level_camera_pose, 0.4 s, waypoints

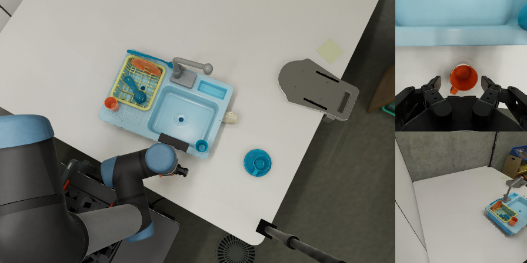R -95 1131 88, -2 100 0, 93 1 -38, 76. Camera 1191, 0 98 18, 100 0 0
R476783272498600500593501462076

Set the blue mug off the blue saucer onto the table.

R500774268482598490598517494034
